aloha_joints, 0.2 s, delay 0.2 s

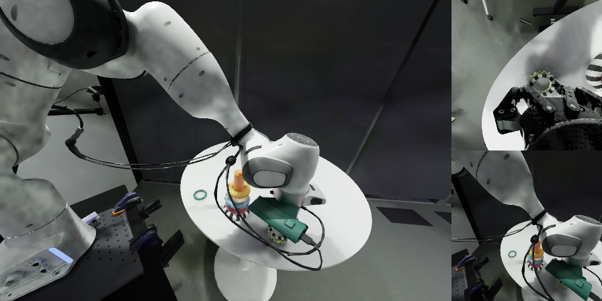R joints -26 43 -13 -100 13 142 -44, 519 -404 17, -1 0 -100, 1 100 0, 63. Camera 191 -503 488, 59 65 -47, 74 -67 0
[-0.450, 0.747, -0.225, -1.754, 0.222, 2.477, -0.762, 0.72]

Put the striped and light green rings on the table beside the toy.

[-0.457, 0.764, -0.216, -1.749, 0.231, 2.495, -0.769, 0.25]
